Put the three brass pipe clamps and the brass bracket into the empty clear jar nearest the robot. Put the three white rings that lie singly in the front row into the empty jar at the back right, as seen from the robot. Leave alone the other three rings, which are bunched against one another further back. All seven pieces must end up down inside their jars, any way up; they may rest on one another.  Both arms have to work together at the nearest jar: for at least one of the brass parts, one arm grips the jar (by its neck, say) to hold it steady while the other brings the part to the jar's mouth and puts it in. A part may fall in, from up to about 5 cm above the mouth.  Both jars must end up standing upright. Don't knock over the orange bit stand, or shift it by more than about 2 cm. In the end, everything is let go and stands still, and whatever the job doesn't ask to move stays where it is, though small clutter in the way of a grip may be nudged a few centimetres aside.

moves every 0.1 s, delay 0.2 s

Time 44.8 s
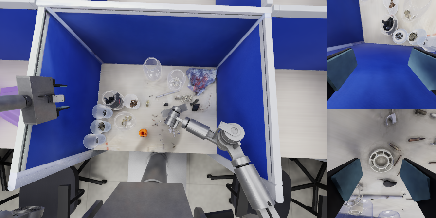C583 R511744275498600505405499470061e558648235 L392647283503596529499529404082e408550208

R500511500
R499506499500501499471
R499502499500501499471
R500500500500500500485
R500500500500500500487
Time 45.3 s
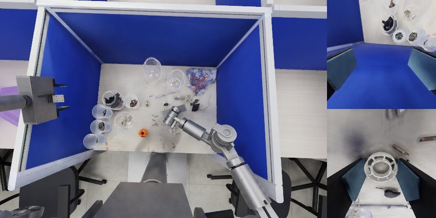C583 R511749275499600505404500470046e555650233 L392647283503596529499529404082e408550208

R500500500500500500487
R500500500500500500487
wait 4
R500492499
R500484499
R502470504501500501490
R502459507502500501490
R504453522506501501490
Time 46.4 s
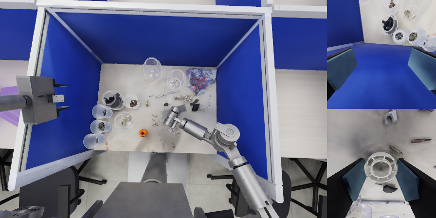C583 R511742274498600505404500470046e558646236 L392647283503596529499529404082e408550208

R504450533509502502490
R505449538511502503490
R505450539511502503490
R505452541511503503490
R505453544512503503490
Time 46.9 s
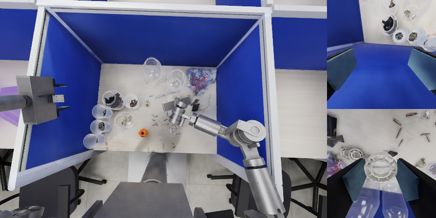C583 R513716290495598521404501473046e567633241 L392647283503596529499529404082e408550208

R506463548512503503490
R507468553513503504490
R507483549511503503490
R506497543509502502490
R504502531506501501490
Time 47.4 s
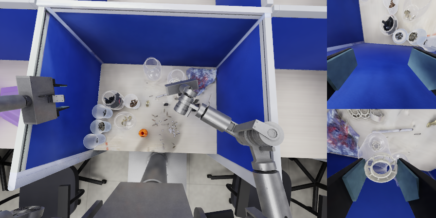C583 R516698314491591541402500478046e569625243 L392647283503596529499529404082e408550208

R502505521504501501490
R500503509
hold
hold
hold
